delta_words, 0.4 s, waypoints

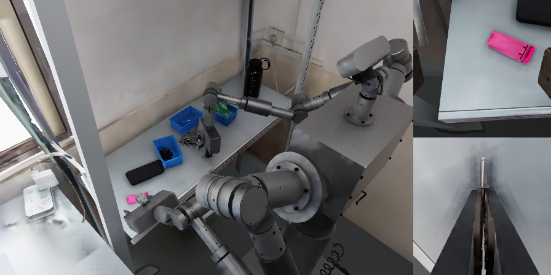R 10 964 925, -1 100 0, -32 0 95, 1. L -230 856 582, -54 62 56, 72 0 69, 78. Camera 977, 0 68 73, 100 0 0

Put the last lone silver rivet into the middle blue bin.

R left 25 up 98 away 119 tipaway 5 cw 1 tipleft 18 close 1 L right 0 tipaway 0
